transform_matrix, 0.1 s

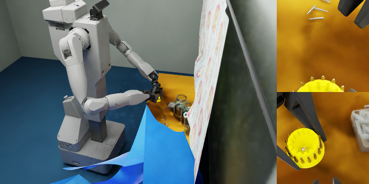R 522 100 121, 27 74 -62, 93 -36 -2, 11. L 521 163 75, 40 -77 -51, -89 -46 0, 45. Base. Camera 885 -1493 1303, -26 78 -56, 95 31 0
right matrix: 0.238 0.934 0.268 0.522 0.576 -0.358 0.735 0.100 0.782 -0.020 -0.623 0.121; gripper: 0.011
left matrix: 0.232 -0.888 0.396 0.521 -0.448 -0.459 -0.767 0.163 0.863 0.000 -0.505 0.075; gripper: 0.045
base: 0.000 0.000 0.000

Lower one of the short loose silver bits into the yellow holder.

right matrix: 0.324 0.893 0.312 0.532 0.604 -0.450 0.658 0.089 0.728 -0.025 -0.685 0.124; gripper: 0.010
left matrix: 0.233 -0.888 0.397 0.521 -0.447 -0.460 -0.767 0.163 0.864 0.002 -0.504 0.075; gripper: 0.035
